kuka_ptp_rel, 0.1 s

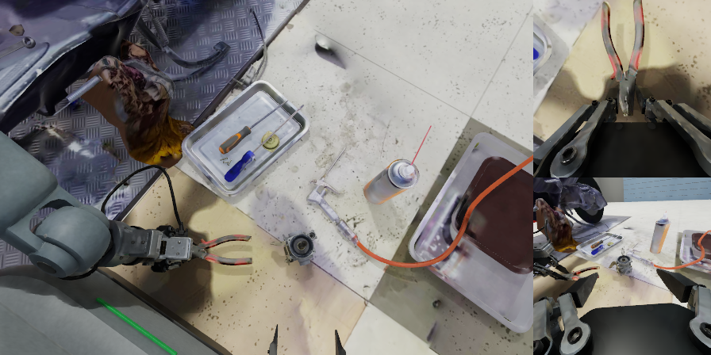R joints -124 67 36 97 13 30 -20, 172 -247 179, 82 39 -42, 43 -90 0, 101. L joints 25 -53 89 -101 -62 21 -34, 169 31 39, 19 -33 -93, -88 -48 0, 27. Camera 220 -132 750, 26 14 -96, 50 -87 1

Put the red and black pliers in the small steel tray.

L: PTP_REL {A1 -0.09, A2 0.20, A3 -0.12, A4 -0.54, A5 -0.06, A6 0.22, A7 -0.08}
L: GRIP(0.0)
